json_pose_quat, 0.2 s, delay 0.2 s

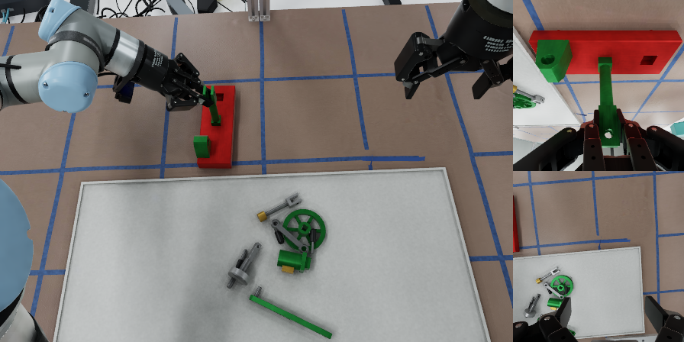R 474 -250 362, 3 -2 -100, -7 -100 2, 88. L 648 115 132, -3 -71 -71, 100 -4 0, 23. Camera 176 -4 792, 41 2 -91, -2 -100 -4
{"right": {"position": [0.474, -0.250, 0.362], "rotation": [0.010, 0.999, -0.036, 0.014], "gripper": 0.088}, "left": {"position": [0.648, 0.115, 0.132], "rotation": [0.264, 0.665, 0.641, -0.278], "gripper": 0.023}}

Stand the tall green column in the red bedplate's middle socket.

{"left": {"position": [0.648, 0.115, 0.130], "rotation": [0.264, 0.666, 0.641, -0.277], "gripper": 0.004}}
